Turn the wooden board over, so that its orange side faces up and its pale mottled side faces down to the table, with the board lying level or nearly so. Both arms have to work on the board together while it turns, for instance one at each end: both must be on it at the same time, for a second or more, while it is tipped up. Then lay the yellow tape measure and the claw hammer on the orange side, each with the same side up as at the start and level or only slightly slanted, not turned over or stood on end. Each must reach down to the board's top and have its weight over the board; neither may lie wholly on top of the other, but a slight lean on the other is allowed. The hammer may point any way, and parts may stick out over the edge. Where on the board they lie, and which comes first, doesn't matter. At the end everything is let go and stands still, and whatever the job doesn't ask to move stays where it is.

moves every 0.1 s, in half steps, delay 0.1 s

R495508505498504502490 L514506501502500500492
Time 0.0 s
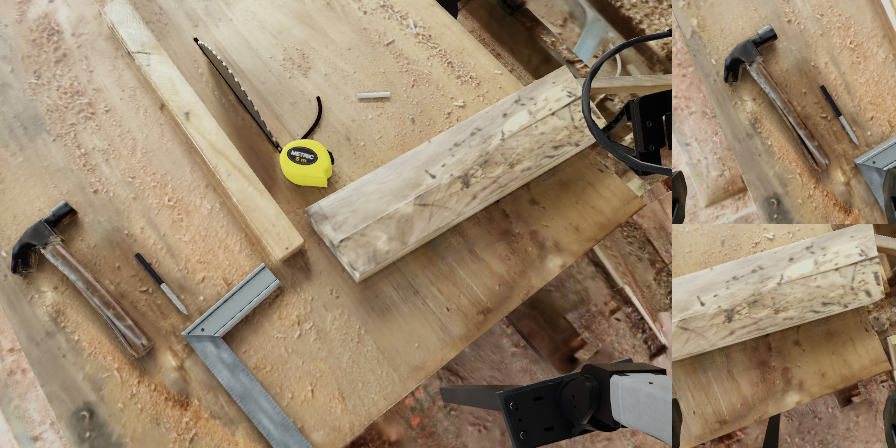C570 R580598312483588544595503531099 L405601274487588545598504521098

R489514512496510501490 L527512499504500501492
R481528523493520505485 L551518498510500502488
R475538534491526504490 L569514494516498503491
R477540530491528504495 L565510491516494503500
R479540532489532504490 L561514490514490503491
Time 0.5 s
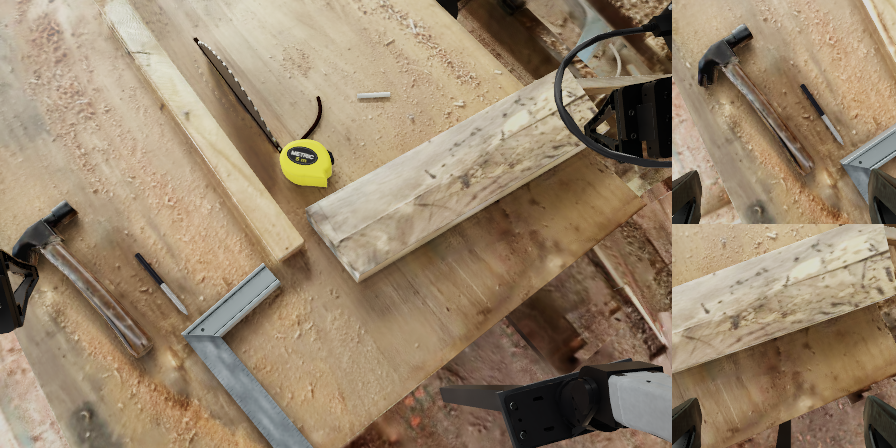C570 R576604316484590541597506523079 L417606275490586549599503515083

R479540534489536504490 L562522495514488503492
R476542538489538506495 L567526493514488503500
R474544537491538506489 L563524493516486503491
R474544535491538504489 L560522494518484504491
R474544535491538504495 L558522496518482504500
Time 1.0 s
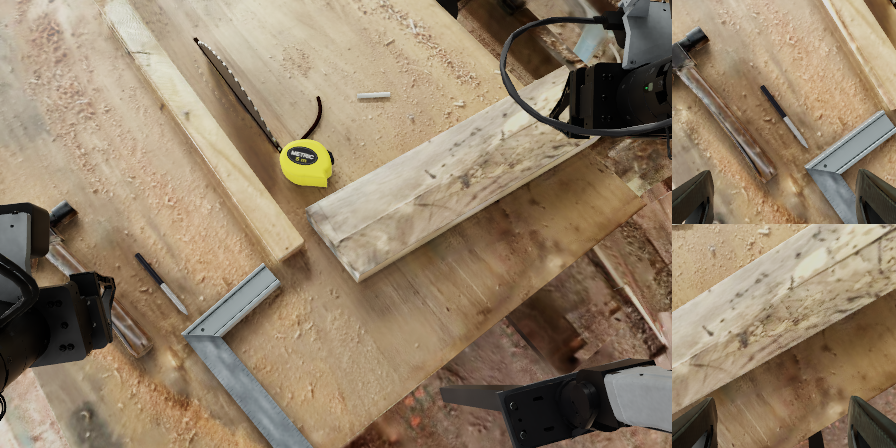C570 R569612323488593536599511504059 L435613275490583555599504512067

R474544535489540504490 L558520496520480504492
R474544537489540504490 L556520497520480502492
R473538541493538505495 L553518499522480503495
R470530545497538505490 L553518501522480501491
R470522547499538506490 L554518503522482501491
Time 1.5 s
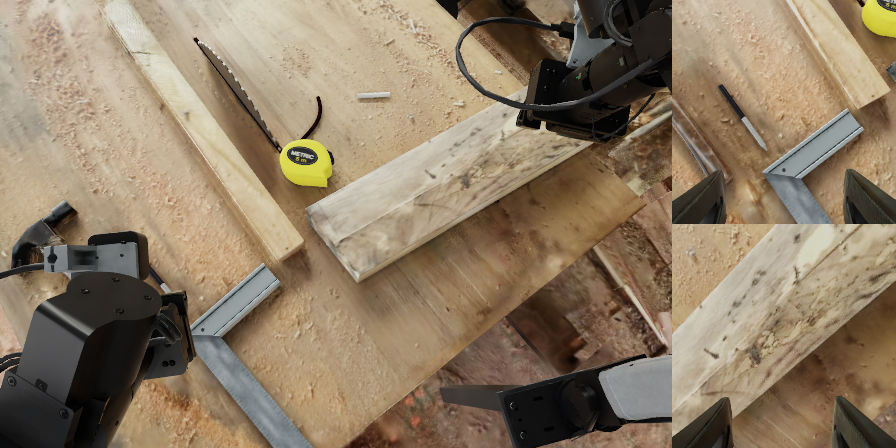C570 R563624328494596526597512481045 L452620274489578562599505512055

R467520548499538506495 L556522507520482502500
R467522550499538506490 L558524508520482504491
R465524550499536506490 L560524508522484503491
R465526550499536506495 L560522506522484503500
R467526548499536506489 L560522506522486501492
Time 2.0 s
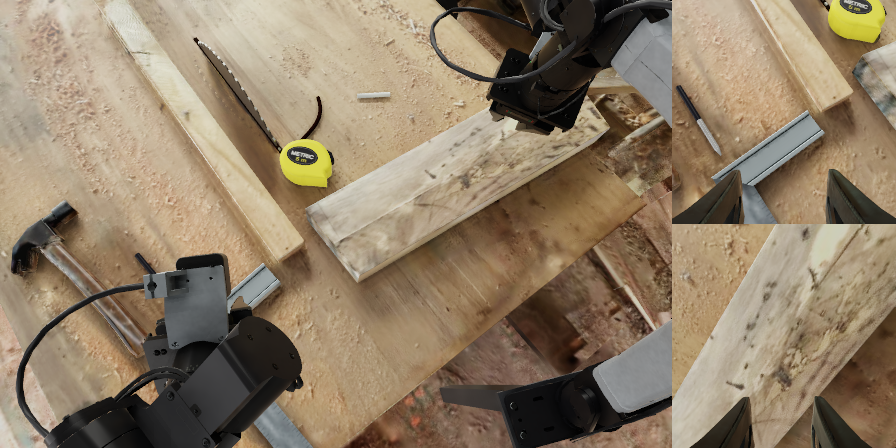C570 R557632336496598520591512460031 L468627274486572568599506514043

R466528548499536506490 L562522509524486501492
R466528546498536508495 L562522509524488501500
R464532544496536507490 L564522507522488503491
R465534542496536507490 L566520508522490501491
R461536539494534509495 L572512509525490497495
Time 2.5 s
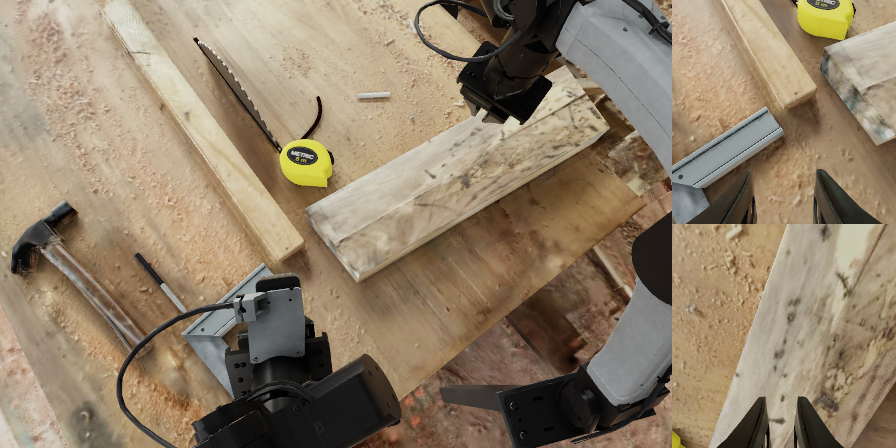C570 R551641344498599515579511440011 L483636273482566573598510516027

R462536537492534509494 L577502512528492494491
R462538537492534509494 L583500515528492494491
R462538535492534509500 L583500515526492493500
R463534529494532509496 L583506513526494493492
R466530526494528507500 L585506514526494493492
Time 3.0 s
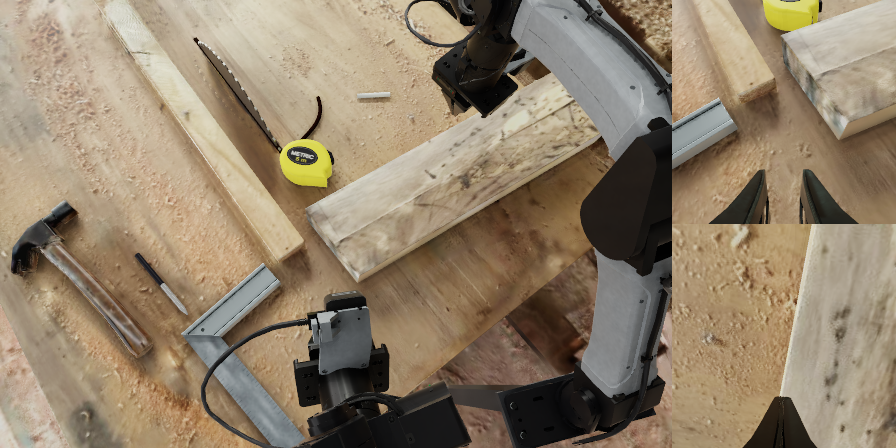C570 R545651352496600509564509423000 L500644273480558579598510517012

R468526524494526507500 L583508511526496493500
R476516519497518505500 L559496512522496492500
R481508512499512504500 L551494511522496492500
R484500507501508504500 L551490511520496492500
R486498507502506502500 L555496509520496494500
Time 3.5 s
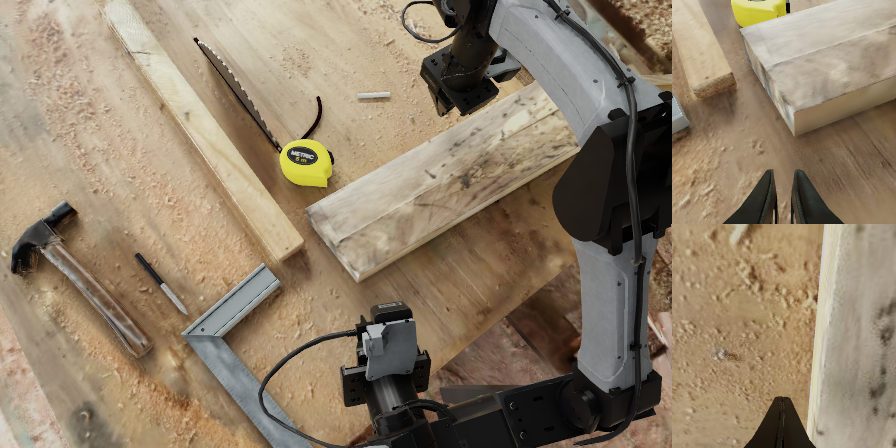C570 R542655354495600507555508417000 L511649274479552583598509519011

R486500507 L547496508517498495500
R486500507 L539492508515498495500
R489502506 L533488507515498495500
R489500504 L531486507513498495500
R489498504 L529488506513498495500
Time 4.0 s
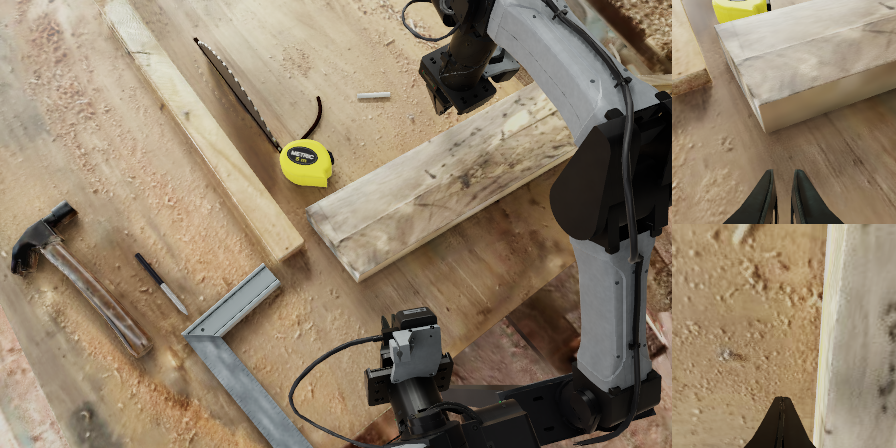C570 R542655355495600507554509416000 L516651274479549585598508519011

R489498504 L527488506513498497500
R489498504 L527488506513498497500
R491500502 L528490504513498497500
L522486504511498496500
L515484505511500496500
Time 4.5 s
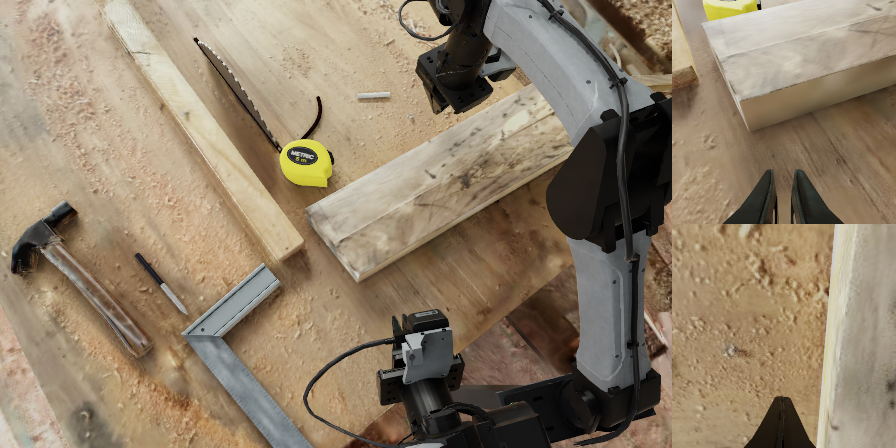C570 R541655355495600507554509417000 L519653274479547586598507520011

L513482505509500496500
L511482504509500498500
L511482504509500498500
L511482504509500498500
L509484504507500497500
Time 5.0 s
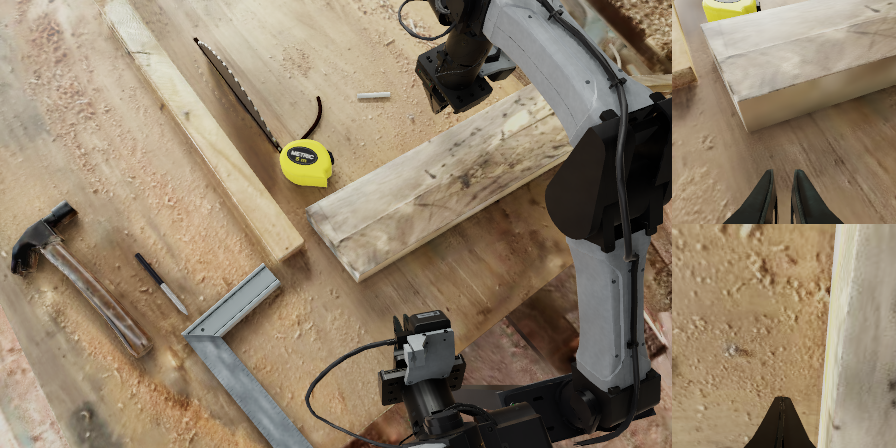C570 R541655355495600507554509416000 L520652274479545587598506520011

L508490502
L504494501
hold
hold
hold
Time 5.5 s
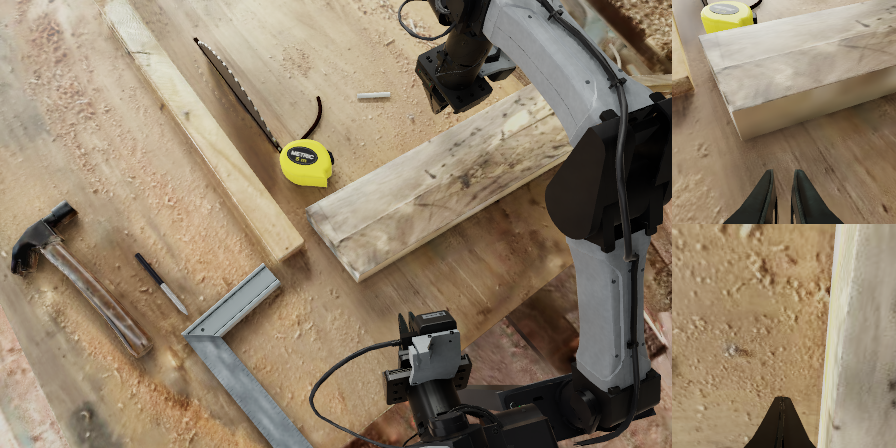C570 R540656355495600507554509416000 L520650275480544588598505520011

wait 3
R502514498
R503526495
R509550488
R510560482
R513544478
R515520479
R514492480
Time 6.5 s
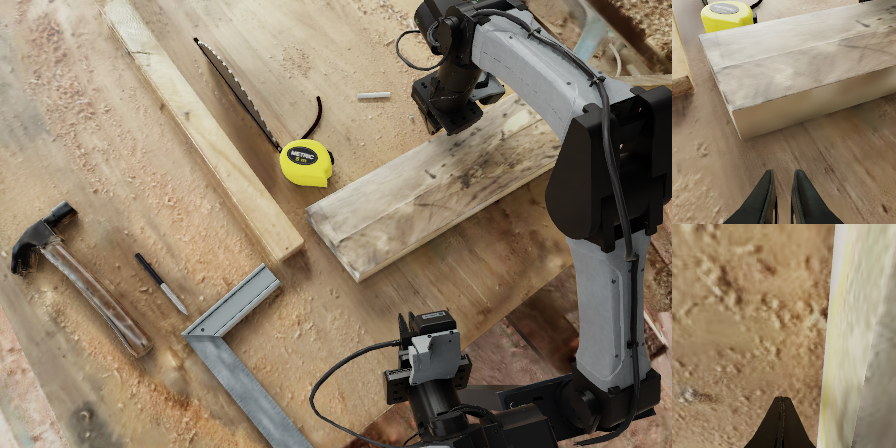C570 R542671352496600504554505416000 L520650275480544588598505520011

R516472483507500504500
R524480472498502500500
R532492466491502494500
R539506451484502489500
R550514437477502485500
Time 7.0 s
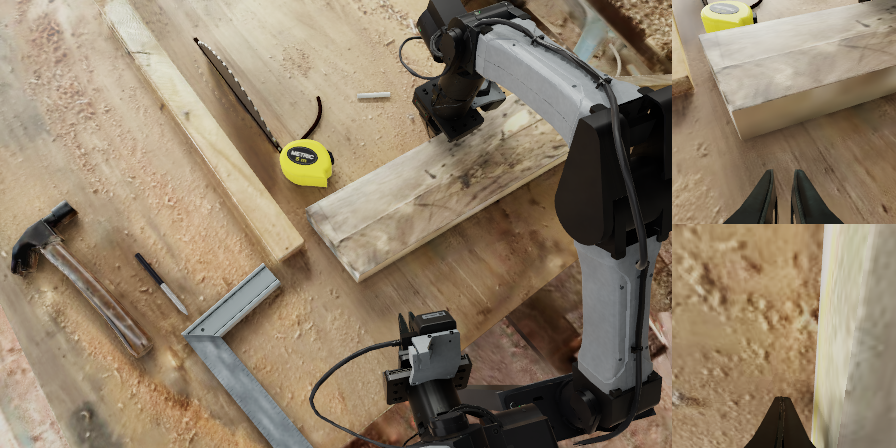C570 R542670352495600506554508416000 L520650275480544588598505520011

R562512419475502483500
R571512404473500480500
R573512403473500480500
R572512409473502480500
R562512429479502483500
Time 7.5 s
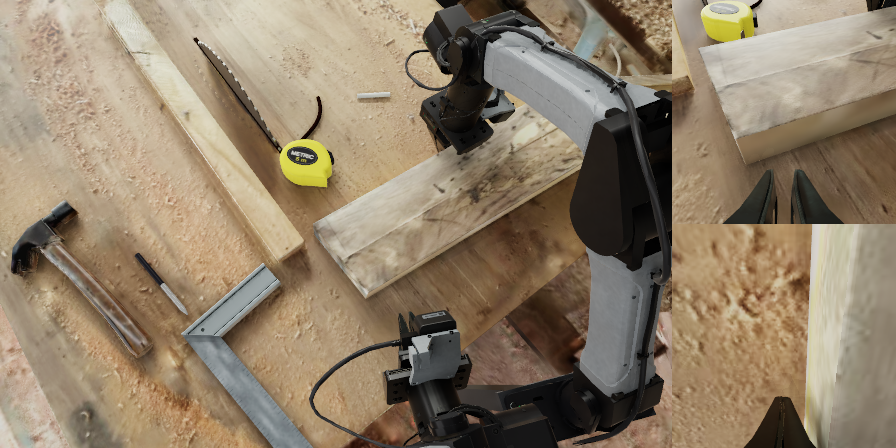C570 R545670345497600500555502416000 L520650275480544588598505520010

R500500500500500500500
R500500500500500500500
hold
R507504497
R506502499
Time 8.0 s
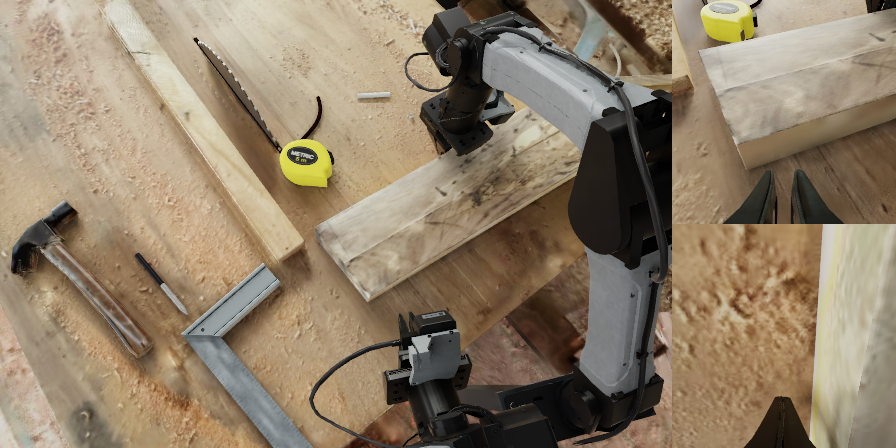C570 R545670344498600500555501416000 L521651275480544588598505520010

R506502499
R506502499
R505492503
R505484505
R506458511504502501514
R507438518506502501509
R499424506504502499527
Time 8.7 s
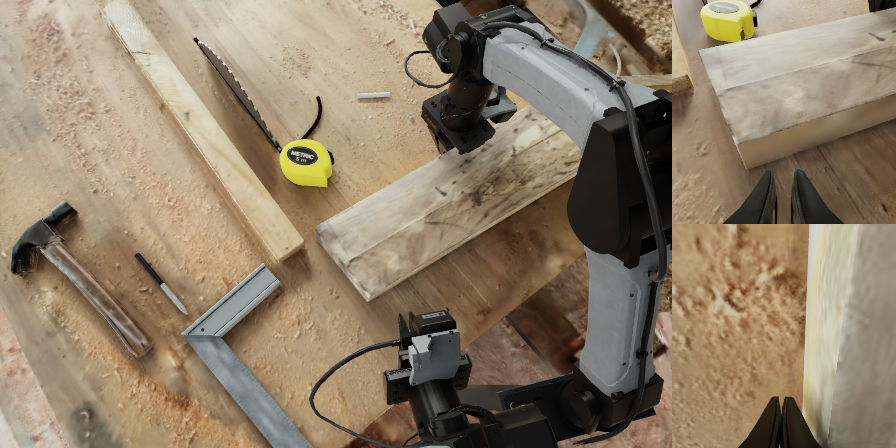C570 R545664344498600497555499416015 L521651275480544588598505520010

R491418494504502499520
R474436470501502496536
R462454445495502493526
R447458450499502494512
R445456450501502494525
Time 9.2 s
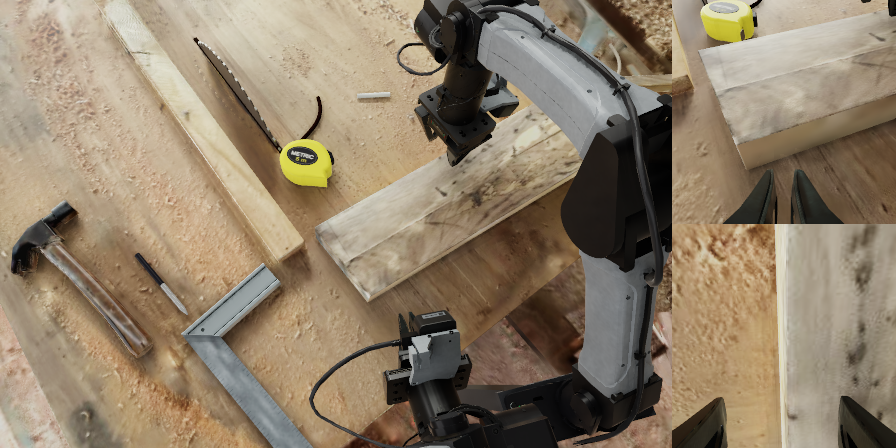C570 R539658335503599489555489417062 L521651275480544588598505520010

R447458450503504496525
R447462448501504496512
R447462448501504496518
R452462455502506498518
R458466465504506501508
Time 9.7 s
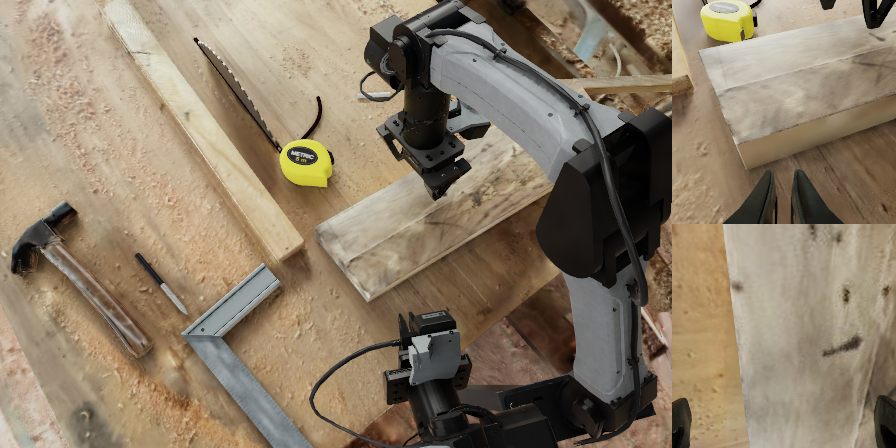C570 R529656323509598484555482418097 L521651275480544588598505520010

R467470471502506500500
R470472477
R477476485504504503500
R480480486
R482482488502502502500
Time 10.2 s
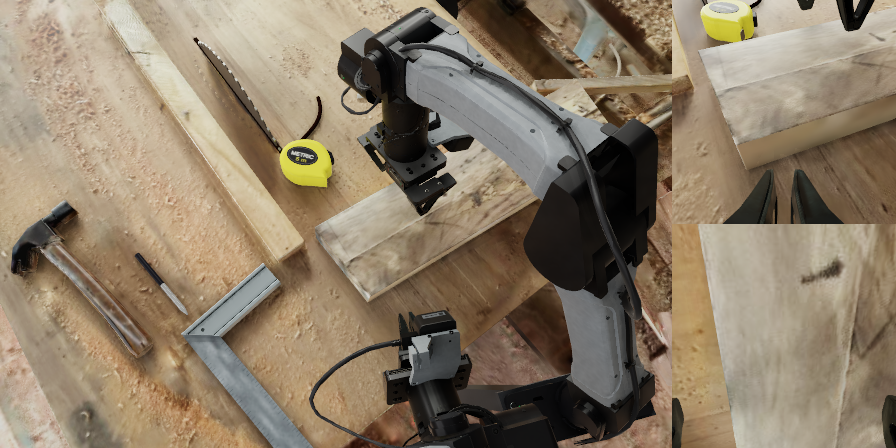C570 R524654319510598483553480418097 L521651275480544588598505520010

R482484486
R480486486502502502500
R482488486
R484488487500502500500
R488488491
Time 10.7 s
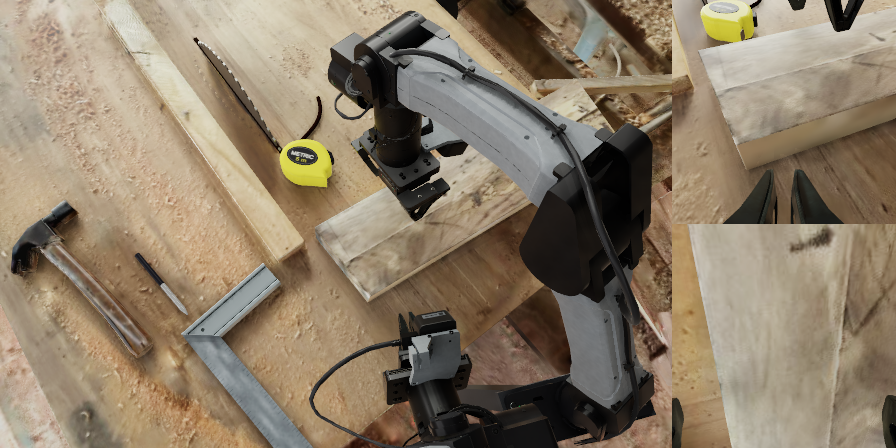C570 R522653317510598482553479418097 L521651275480544588598505520010

R491492496
R494498499
R494498499
R494498499
R494498499
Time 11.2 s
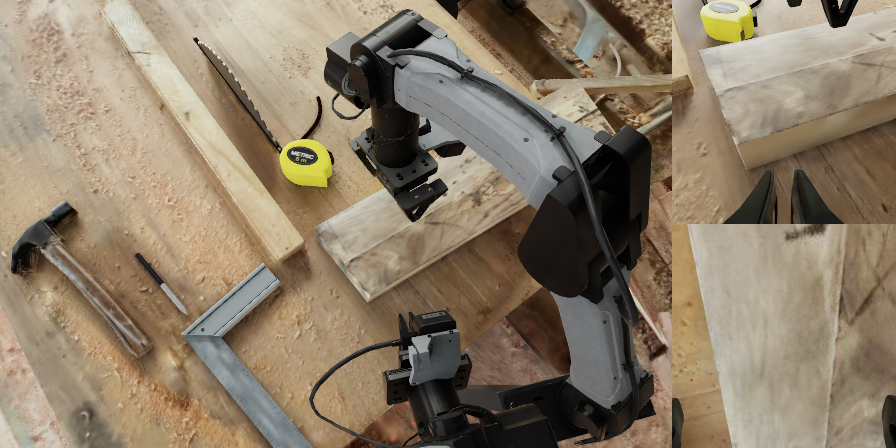C570 R521652316510598483552480417097 L521651275480544588598505520010

R496498497
hold
hold
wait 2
R499510496496498499500 L492512509
R500520490495498497500 L486526518
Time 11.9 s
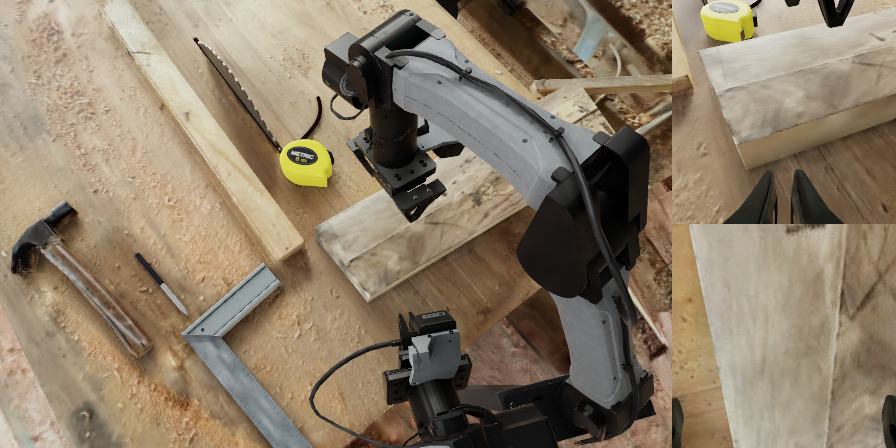C570 R521652316510598482552480417097 L521651275480544588598503520010

R499536485489498496500 L472552525
R502550480485498493500 L452572533498500512500
R504546482487498493500 L454562527497500516500
R508544483489498494500 L459566520494502519500
R509542486491498494500 L468572516495502515500
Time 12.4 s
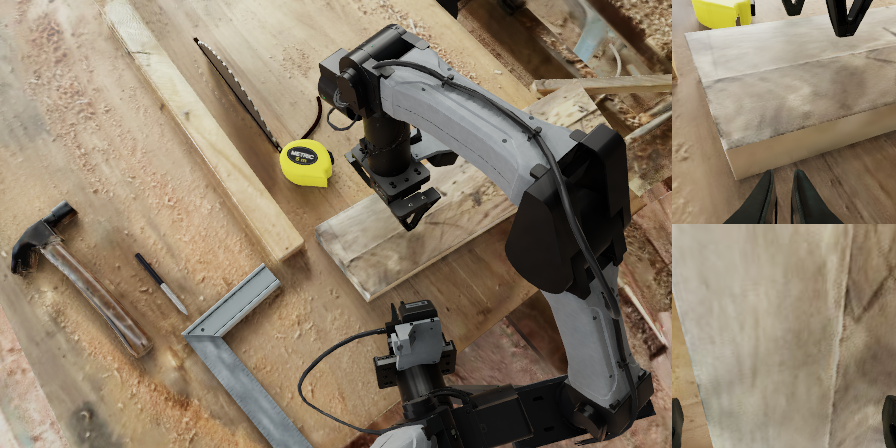C570 R521657314513596476552473419097 L519659280482543589598498521010

R514534480493498496500 L469564514495502515500
R517528475 L465548513495502515500
R515516479 L471526510495502513500
R510500484 L476518507496500511500
R509492486 L479514504496500509500
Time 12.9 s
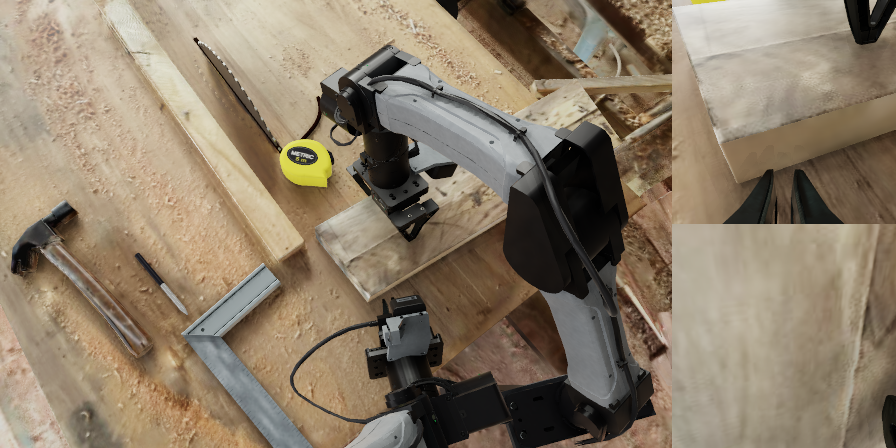C570 R522663312514596474552471420097 L516666282481543588598501520010

R509490486 L479514502496500507500
R513490476496498497500 L474510509498498510500
R517490467491498496500 L467508513500494510500
R520490451483498492500 L463500523504490509500
R525490438478500489500 L457494528509488508500
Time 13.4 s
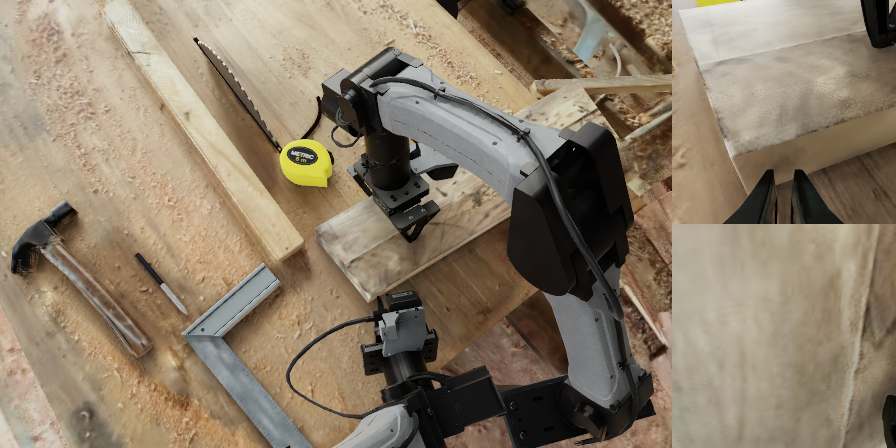C570 R522663312514596475552471419098 L514666284480543588598503521010

R527484430474500488500 L453490531511486508500
R528480422471500490500 L446486536512482511500
R526466426475500493500 L448486536512482511500
R524452425477500495500 L448484536512482509500
R528440416478500496500 L452482535514482509500
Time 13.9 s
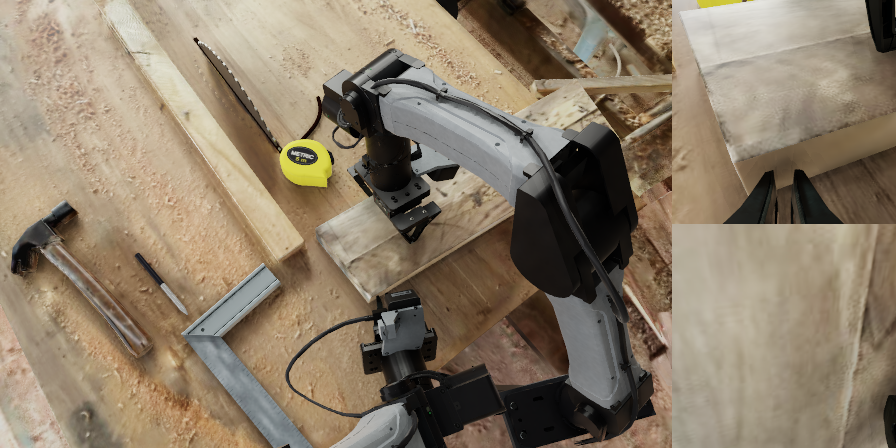C570 R522663311513596476552472419099 L515666283480543588598503521010

R534428407478500497500 L452480535514482509500
R537420399480500498500 L452476535517482508500
R540418396482500500500 L451472541517480508500
R543426391485500501500 L451470541519478506500
R544438389487500501500 L453464541521478506500
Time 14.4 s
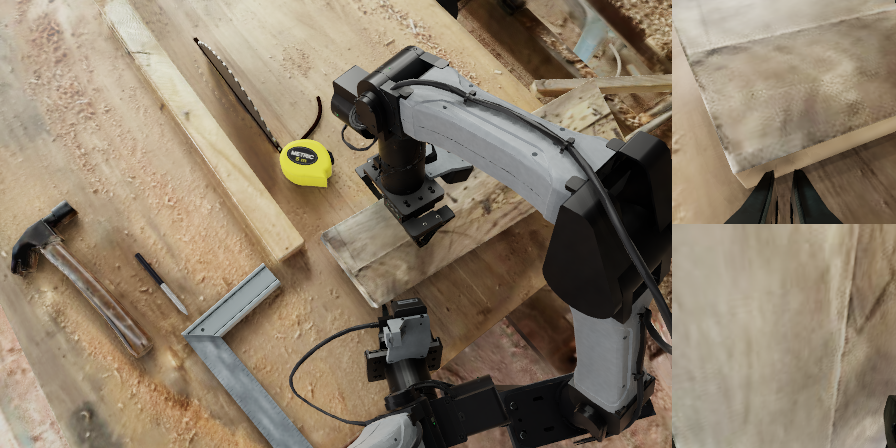C570 R526653306509598483554481418099 L517667280483545587598503517010

R546452387487500501500 L457462542522478504500
R548468387489500502500 L459458540523478505500
R549482390491498504500 L463456539525480505500
R551492392493498505500 L468452536528482504500
R551500392495498505500 L471452533525484505500
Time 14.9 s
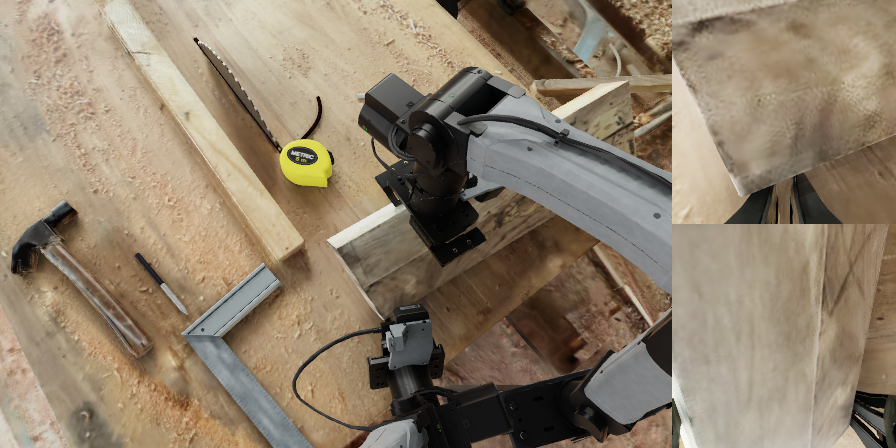C570 R531644298498600499555500416099 L518670278484549586599504516010

R553508393497498505500 L475452530523484505500
R554516397501498506500 L478452528524484503500
R553526403503498507500 L485450525526486501500
R553532405501498504500 L490452516524488501500
R551536411500498500500 L499454506522490503500
